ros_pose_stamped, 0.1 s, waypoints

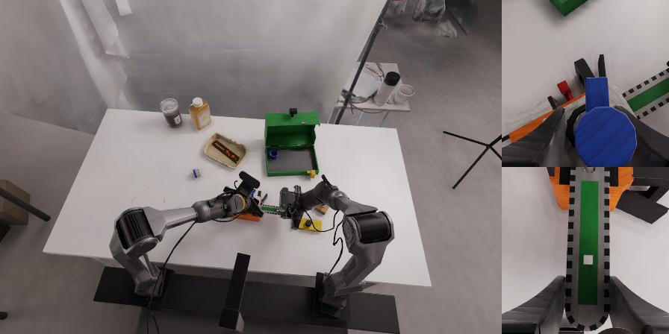R 258 -140 55, 5 49 -87, 100 -8 1, 32. L 273 -11 115, 48 -30 -82, -55 -83 -2, 35. Camera -150 -30 1059, 51 2 -86, 6 -100 1
right_pose: {position: {x: 0.2580, y: -0.1402, z: 0.0554}, orientation: {x: -0.710, y: -0.657, z: -0.189, w: 0.168}}
right_gripper: {position: 0.0319}
left_pose: {position: {x: 0.2733, y: -0.0111, z: 0.1149}, orientation: {x: 0.913, y: -0.279, z: 0.289, w: 0.078}}
left_gripper: {position: 0.0346}

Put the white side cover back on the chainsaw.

right_pose: {position: {x: 0.2579, y: -0.1401, z: 0.0551}, orientation: {x: -0.710, y: -0.658, z: -0.188, w: 0.167}}
right_gripper: {position: 0.0000}
left_pose: {position: {x: 0.2701, y: -0.0149, z: 0.1077}, orientation: {x: 0.910, y: -0.285, z: 0.288, w: 0.085}}
left_gripper: {position: 0.0000}
